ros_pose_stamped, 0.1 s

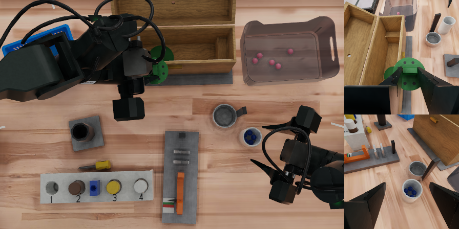R 19 -181 92, 30 73 -62, 94 -35 4, 66. L 164 41 145, 13 -67 -73, -99 -9 -10, 22. Camera 2 1 858, 11 0 -99, 0 -100 0
right_pose: {position: {x: 0.0187, y: -0.1814, z: 0.0919}, orientation: {x: -0.734, y: -0.521, z: -0.368, w: 0.233}}
right_gripper: {position: 0.0663}
left_pose: {position: {x: 0.1641, y: 0.0405, z: 0.1448}, orientation: {x: 0.674, y: -0.643, z: 0.297, w: 0.211}}
left_gripper: {position: 0.0218}

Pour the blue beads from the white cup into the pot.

right_pose: {position: {x: 0.0116, y: -0.1815, z: 0.0893}, orientation: {x: -0.753, y: -0.485, z: -0.385, w: 0.222}}
right_gripper: {position: 0.0659}
left_pose: {position: {x: 0.1640, y: 0.0405, z: 0.1451}, orientation: {x: 0.674, y: -0.643, z: 0.298, w: 0.211}}
left_gripper: {position: 0.0000}
